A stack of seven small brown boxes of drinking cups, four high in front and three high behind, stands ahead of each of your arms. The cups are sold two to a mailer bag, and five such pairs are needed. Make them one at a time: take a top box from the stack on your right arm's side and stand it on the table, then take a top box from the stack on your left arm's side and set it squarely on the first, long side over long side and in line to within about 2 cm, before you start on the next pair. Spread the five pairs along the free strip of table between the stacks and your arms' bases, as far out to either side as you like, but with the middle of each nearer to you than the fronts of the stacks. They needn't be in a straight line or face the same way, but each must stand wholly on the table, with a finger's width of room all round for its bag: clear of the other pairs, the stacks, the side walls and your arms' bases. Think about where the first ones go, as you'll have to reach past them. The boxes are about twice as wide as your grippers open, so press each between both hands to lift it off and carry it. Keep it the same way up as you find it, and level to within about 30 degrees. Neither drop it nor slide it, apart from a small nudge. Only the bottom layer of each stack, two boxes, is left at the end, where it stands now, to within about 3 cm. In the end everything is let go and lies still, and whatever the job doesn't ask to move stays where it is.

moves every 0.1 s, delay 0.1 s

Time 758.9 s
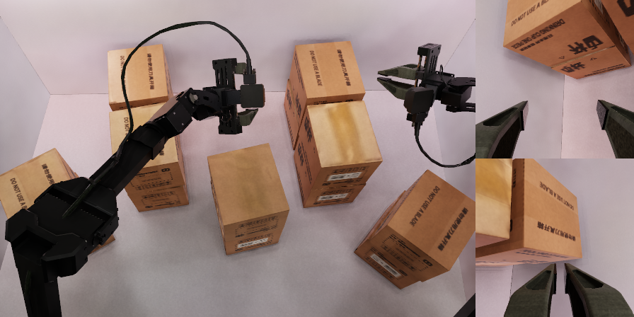C564 R574677387431545556496420559006 L509687381561560552508561421069

R502546533490491505500 L531518530508502498500
R497543525491491506500 L527516527507501498500
R495535517493492507500 L522512521506500498500
R492530511494492507500 L518508517506501499500
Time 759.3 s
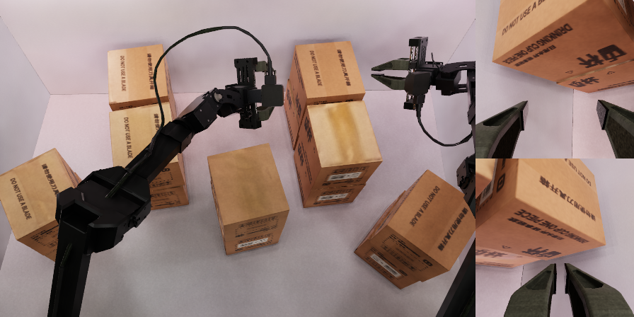C564 R575690398423547543494427568006 L519696390562556555508565425069

R492523507495494506500 L513503513505501499500
R494518504496496505500 L510501510504501500500
R496512503498498503500 L505497507
R498509502 L503493505
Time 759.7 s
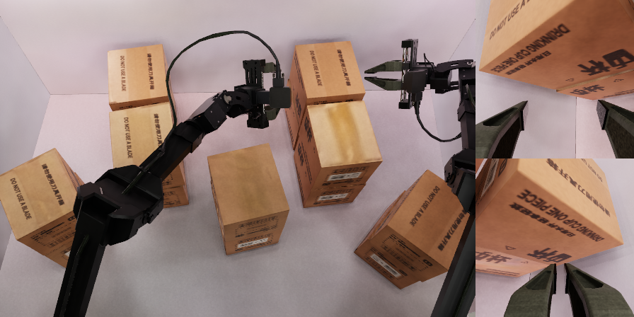C564 R573696400417544535493430571006 L523701393563554556507568427069

R498509501 L501492504
R498509501 L501490503
R498509501 L500490504
R498506501 L501491503
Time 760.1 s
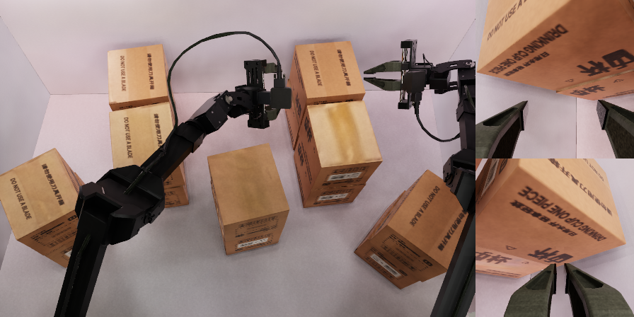C564 R573697400417544535493430571006 L523701393563554556507568427069

R500503501 L500492504
L501494502
L500496501
L499497501
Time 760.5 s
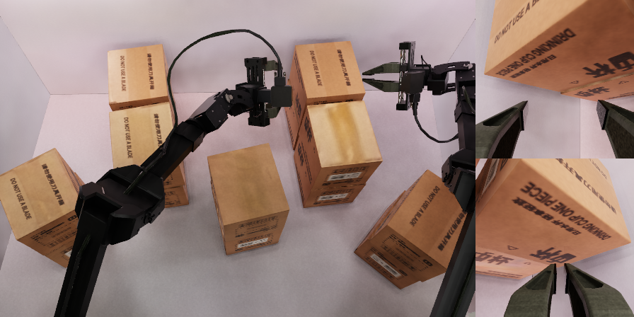C564 R572698400417543535493430571006 L524700394563553557507569428069

hold
L500497500
hold
L500497500
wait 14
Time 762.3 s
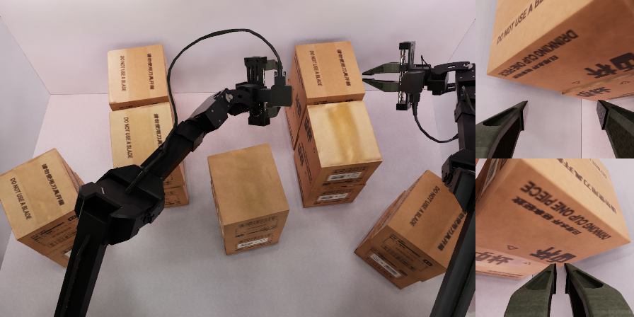C564 R572698400417543535493430571006 L524699394563553557507569428069

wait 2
R493497499 L509504501499499500500
R486495498 L517506502
R480495497500499499500 L524506503
R475492498 L526512502
R460491496501496500500 L536511490499503501500
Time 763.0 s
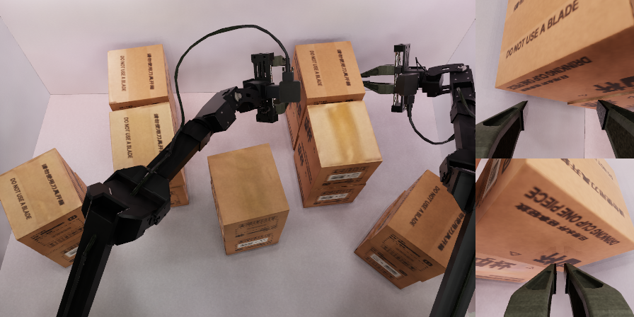C564 R568699400417544534493431572006 L530697395563552558510569428069

R448490495501493501500 L545509478499506501500
R449490495501492501500 L544510472499507500500
R439490492500489502500 L551510464499509500500
R440491491500489502500 L549509464498508499500
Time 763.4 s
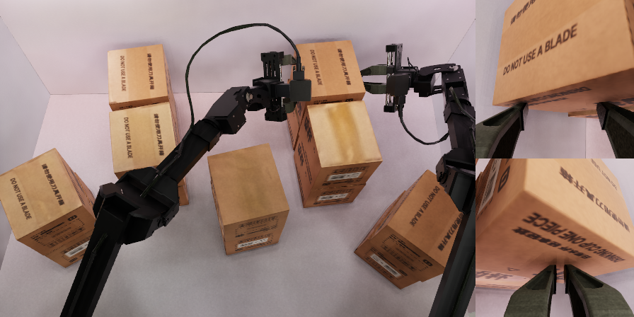C564 R566699400418545535493431572006 L532697396562552558509569429069

R441490491500488502500 L548508465498508499500
R444490492500489502500 L544508467498508499500
R447489493500490502500 L543508467499508499500
R445485493500489502500 L542500468499507498500
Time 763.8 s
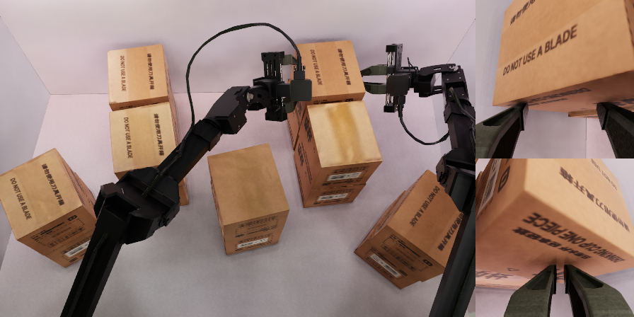C564 R566699400418545536493431572006 L533697396562552558508569429069

R445480493501489502500 L542493469500507498500
R441473493501489502500 L536485470499507498500
R437463494501489502500 L531479470499507498500
R431456494502489502500 L526472471499507498500
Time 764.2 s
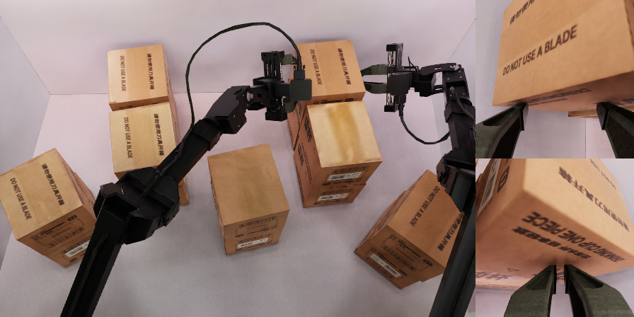C564 R566698400418545535494432573006 L533695396562553558508569428069

R427453494503488502500 L521471473500506499500
R429463493503488502500 L525481473499506499500
R436472493503488502500 L529491473499506499500
R440479492502489502500 L534498472499507499500
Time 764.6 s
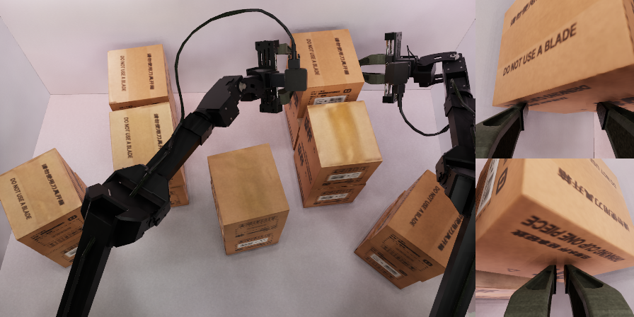C564 R562690400418545535493431572006 L529687396562552558509569429069

R441481492502489502500 L535499472499507499500
R441481492502489502500 L535500472499507499500
R441481492502489502500 L535499473499506499500
R441481492502489502500 L535499473499506499500
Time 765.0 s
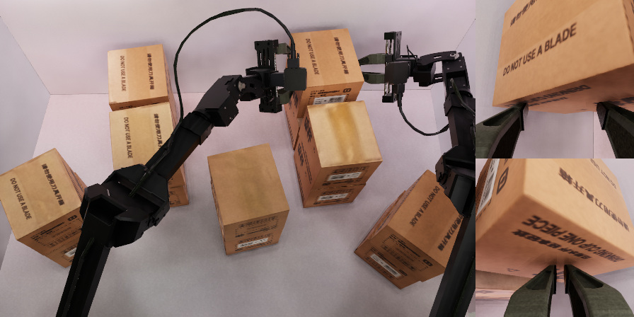C564 R562690400418545535493431572006 L529687395562552558509569428069

R441481493502489502500 L536500472499507499500
R441480493502489502500 L535499473500507499500
R441480492502489502500 L535500473500507499500
R442481492502489502500 L536498473500507499500
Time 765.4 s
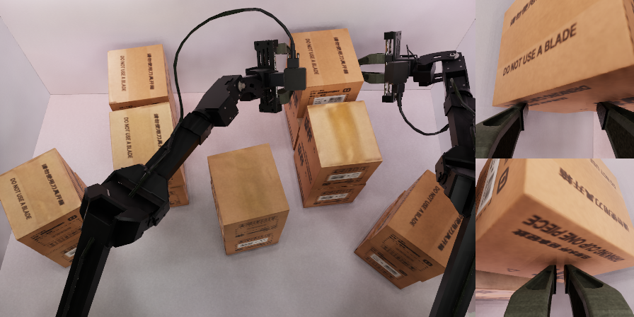C564 R562690400418545535493431572006 L529687395562552558509569428069

R441481492502489502500 L535499473499507499500
R441481492502489502500 L536499472499507499500
R441481492502489502500 L535499473500507499500
R442481492502489502500 L536499473500507499500
R441481492502489502500 L536499472499507499500
R442481492502489502500 L536499473500507499500
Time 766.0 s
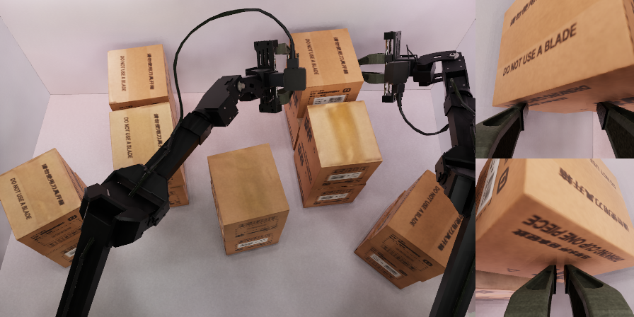C564 R562690400418545535493431572006 L529687395563552558509569428069

R437474492502489502500 L531493473499507499500
R431467492502489502500 L526485474500507499500
R423456491502488502500 L518476474499507499500
R417450490503488503500 L512470474499507499500
R409442488503488503500 L504463475499507499500
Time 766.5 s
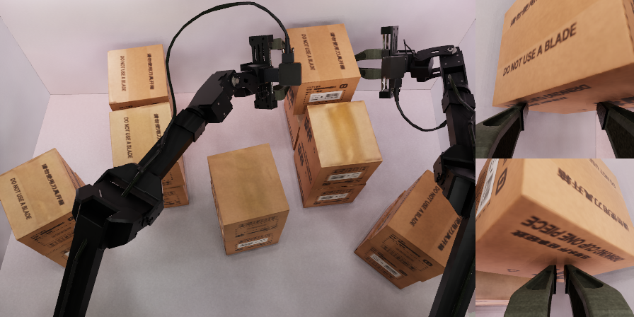C564 R557683400417545534493432573006 L524681395563552558509569428069

R403436485503488503500 L499459475499506499500
R398432481503488503500 L492456473499507499500
R394430476503488504500 L488456472499507499500
R391435468502489504500 L484459469498508499500
